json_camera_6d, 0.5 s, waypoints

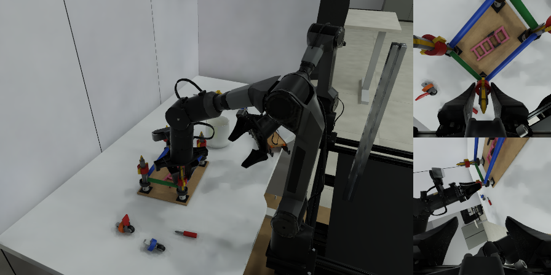R 93 38 873, -71 63 -31, 40 73 56, 99. L -70 107 857, -6 77 64, 89 -25 39, 31. Camera 643, 0 -84 -55
{"right": {"position": [0.093, 0.038, 0.873], "rotation": [-0.582, -0.269, 0.768, 0.402, 0.726, 0.558], "gripper": 0.099}, "left": {"position": [-0.070, 0.107, 0.857], "rotation": [-0.461, -0.590, 0.663, 0.885, -0.254, 0.389], "gripper": 0.031}}

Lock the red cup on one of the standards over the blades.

{"right": {"position": [0.093, 0.038, 0.873], "rotation": [-0.586, -0.271, 0.764, 0.400, 0.723, 0.563], "gripper": 0.100}, "left": {"position": [-0.069, 0.117, 0.862], "rotation": [-0.455, -0.598, 0.661, 0.888, -0.250, 0.385], "gripper": 0.025}}
